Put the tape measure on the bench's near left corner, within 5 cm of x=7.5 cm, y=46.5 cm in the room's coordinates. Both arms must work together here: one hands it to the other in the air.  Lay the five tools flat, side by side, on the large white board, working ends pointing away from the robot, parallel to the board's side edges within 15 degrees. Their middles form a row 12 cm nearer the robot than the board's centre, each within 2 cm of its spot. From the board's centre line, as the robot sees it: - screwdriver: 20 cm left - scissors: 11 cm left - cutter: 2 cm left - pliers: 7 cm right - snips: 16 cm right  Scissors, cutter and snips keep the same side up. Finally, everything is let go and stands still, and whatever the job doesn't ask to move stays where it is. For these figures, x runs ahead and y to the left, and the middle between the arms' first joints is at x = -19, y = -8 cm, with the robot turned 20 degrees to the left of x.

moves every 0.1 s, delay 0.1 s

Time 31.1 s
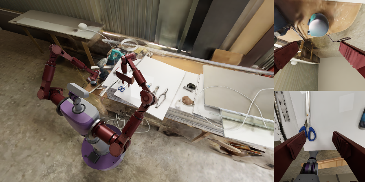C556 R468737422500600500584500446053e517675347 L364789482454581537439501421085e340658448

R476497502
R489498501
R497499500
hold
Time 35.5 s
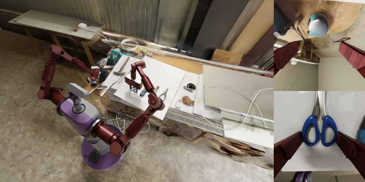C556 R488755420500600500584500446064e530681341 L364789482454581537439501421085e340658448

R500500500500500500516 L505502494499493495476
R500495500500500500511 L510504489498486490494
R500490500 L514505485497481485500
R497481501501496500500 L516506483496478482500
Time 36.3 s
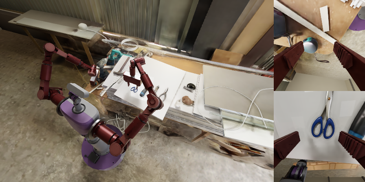C556 R485743422499600502593502464079e527679341 L376793470479597510489508401061e326657451

R476486508504468501500 L520507481497475481500
R476487508504467501500 L521509480499474482500
R475487508504467501500 L523511479501474482500
R475488508504468501500e489497508 L523514479504475485500
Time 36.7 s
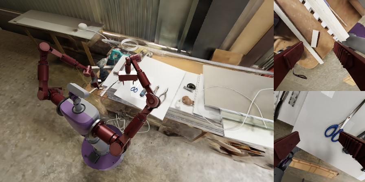C556 R475736425495600507599504513079e524678344 L385796461506600504531502405061e322654447

R475487508504468501500e489497508 L526517478505476487500
R475487508504468501500 L522515483505481492500
R475488508504467501500 L520513486505486494500
R477489507504470501500 L513509492504491497500
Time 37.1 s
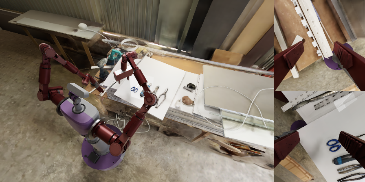C556 R464731428489599509580503560079e520678348 L396803452521597515561499421061e342648427

R479490506503473501500 L507505496502496499500
R485492505502481501500 L503502498
R490495503501489500500
R495498501501494500500
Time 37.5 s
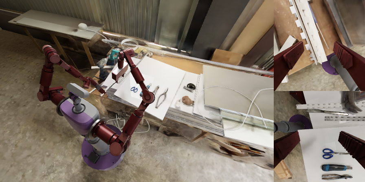C556 R456727430485598509555501584079e516679352 L399805451522596518566499425061e352648416

hold
hold
hold
hold
L502501498500500500462
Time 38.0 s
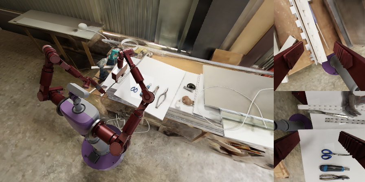C556 R455726431485598509552501585079e515680353 L399805451522596518566499425061e353648416

L504502497501499500462
L506505494501497499485
L507508491501497499500
L507508492502497500500
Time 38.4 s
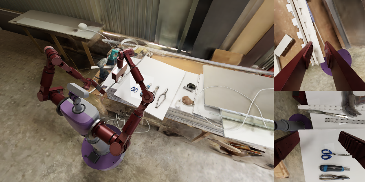C556 R455726431485598509552501586079e515680353 L400807449522595520569499427023e357650412

L506508494501497500500
L504507497
L502504499501499499500
hold
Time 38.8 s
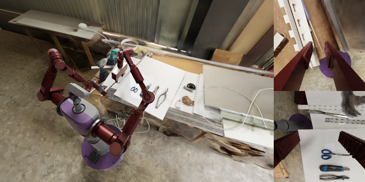C556 R455726431485598509552501586079e515680353 L403809447522595522571500430023e363652406

hold
hold
hold
L500500501500500500490
